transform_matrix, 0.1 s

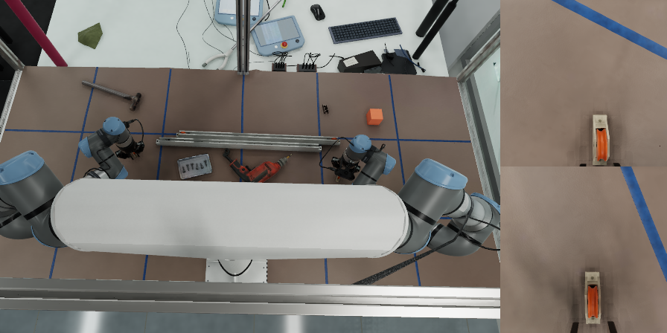R 417 -491 27, 0 0 -100, 36 93 0, 28. L 472 510 27, 0 0 -100, 45 -89 0, 28. Camera -187 -30 1598, 36 -1 -93, 1 -100 2
right matrix: -0.931 0.365 0.002 0.417 0.365 0.931 -0.001 -0.491 -0.003 0.000 -1.000 0.027; gripper: 0.028
left matrix: 0.891 0.454 -0.002 0.472 0.454 -0.891 0.001 0.510 -0.002 -0.002 -1.000 0.027; gripper: 0.028

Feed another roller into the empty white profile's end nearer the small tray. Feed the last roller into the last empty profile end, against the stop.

right matrix: -0.929 0.369 0.002 0.417 0.369 0.929 -0.002 -0.492 -0.002 -0.002 -1.000 0.022
left matrix: 0.892 0.452 -0.002 0.471 0.452 -0.892 0.001 0.509 -0.002 -0.002 -1.000 0.022
